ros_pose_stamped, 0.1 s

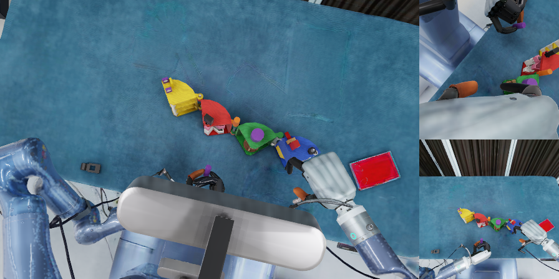R 322 -171 262, -13 50 -86, 80 56 21, 32, tips 2 99 114, -8 127 135, -13 79 74, -29 85 66, -47 88 59. L 307 21 178, 83 9 -55, 0 -99 -16, 12, tips -3 104 108, 14 120 132, 23 76 92, 36 81 76, 55 87 71. Camera 216 -5 1103, 18 4 -98, 23 -97 0
right_pose: {position: {x: 0.3216, y: -0.1712, z: 0.2619}, orientation: {x: -0.420, y: -0.867, z: -0.206, w: 0.172}}
right_gripper: {position: 0.0319}
right_thumb: {thumb_x: 0.0023, thumb_y: 0.0994, thumb_z: 0.1139}
right_index: {index_x: -0.0084, index_y: 0.1268, index_z: 0.1349}
right_middle: {middle_x: -0.0129, middle_y: 0.0787, middle_z: 0.0738}
right_ring: {ring_x: -0.0289, ring_y: 0.0846, ring_z: 0.0657}
right_little: {little_x: -0.0466, little_y: 0.0877, little_z: 0.0590}
left_pose: {position: {x: 0.3069, y: 0.0215, z: 0.1785}, orientation: {x: -0.880, y: 0.038, z: -0.467, w: 0.073}}
left_gripper: {position: 0.0124}
left_thumb: {thumb_x: -0.0031, thumb_y: 0.1041, thumb_z: 0.1077}
left_index: {index_x: 0.0143, index_y: 0.1196, index_z: 0.1318}
left_middle: {middle_x: 0.0229, middle_y: 0.0760, middle_z: 0.0916}
left_ring: {ring_x: 0.0364, ring_y: 0.0814, ring_z: 0.0756}
left_little: {little_x: 0.0548, little_y: 0.0872, little_z: 0.0714}

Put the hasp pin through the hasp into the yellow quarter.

right_pose: {position: {x: 0.3255, y: -0.1101, z: 0.2758}, orientation: {x: -0.345, y: -0.895, z: -0.180, w: 0.218}}
right_gripper: {position: 0.0298}
right_little: {little_x: -0.0466, little_y: 0.0877, little_z: 0.0588}
left_pose: {position: {x: 0.3127, y: 0.0055, z: 0.2150}, orientation: {x: -0.825, y: 0.086, z: -0.552, w: 0.082}}
left_gripper: {position: 0.0000}
left_thumb: {thumb_x: -0.0031, thumb_y: 0.1041, thumb_z: 0.1078}
left_middle: {middle_x: 0.0228, middle_y: 0.0760, middle_z: 0.0915}
